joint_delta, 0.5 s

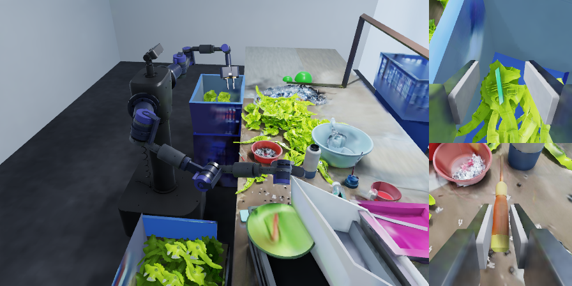R joints 159 -59 -79 -33 45 97 -78, 776 -375 144, 28 62 -73, 93 -36 5, 16. L joints 4 -17 -9 -101 -121 81 64, 394 649 184, 15 -48 -87, -95 -30 0, 41. Camera 494 -1560 1135, -9 82 -56, 99 11 0

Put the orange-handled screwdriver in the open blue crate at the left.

R489463483461493503541484 L502500501499505500497499
